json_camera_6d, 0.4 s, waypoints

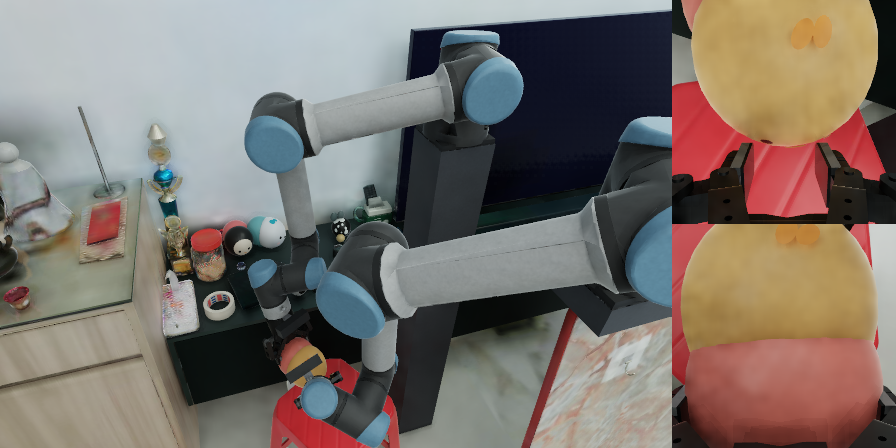R -117 366 1274, 25 86 45, -73 47 -50, 85. L -46 438 1204, -4 26 96, 84 -51 17, 38. Camera 1212, 0 -81 -59
{"right": {"position": [-0.117, 0.366, 1.274], "rotation": [0.640, 0.199, -0.742, -0.727, 0.471, -0.500], "gripper": 0.085}, "left": {"position": [-0.046, 0.438, 1.204], "rotation": [-0.542, -0.816, 0.203, 0.840, -0.515, 0.174], "gripper": 0.038}}

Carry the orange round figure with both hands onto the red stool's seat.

{"right": {"position": [-0.108, 0.404, 1.268], "rotation": [0.637, 0.185, -0.748, -0.723, 0.479, -0.498], "gripper": 0.085}, "left": {"position": [-0.048, 0.468, 1.203], "rotation": [-0.534, -0.823, 0.195, 0.845, -0.508, 0.170], "gripper": 0.038}}
